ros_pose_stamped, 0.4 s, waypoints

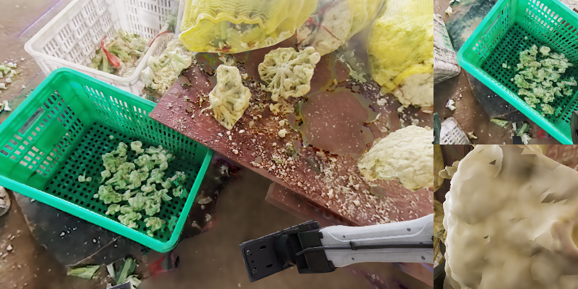R 90 -586 176, 69 -7 -72, -72 -19 -67, 72. L 278 283 309, 48 2 -88, 3 -100 -1, 98. Camera 80 11 566, 35 -25 -90, -28 -95 15
right_pose: {position: {x: 0.0904, y: -0.5861, z: 0.1757}, orientation: {x: -0.707, y: 0.600, z: -0.308, w: 0.211}}
right_gripper: {position: 0.0724}
left_pose: {position: {x: 0.2780, y: 0.2829, z: 0.3088}, orientation: {x: -0.968, y: -0.013, z: -0.249, w: 0.009}}
left_gripper: {position: 0.0982}

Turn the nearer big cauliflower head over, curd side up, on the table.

right_pose: {position: {x: 0.1023, y: -0.5735, z: 0.1499}, orientation: {x: -0.647, y: 0.596, z: -0.380, w: 0.285}}
right_gripper: {position: 0.0330}
left_pose: {position: {x: 0.2779, y: 0.2829, z: 0.3089}, orientation: {x: -0.968, y: -0.013, z: -0.249, w: 0.009}}
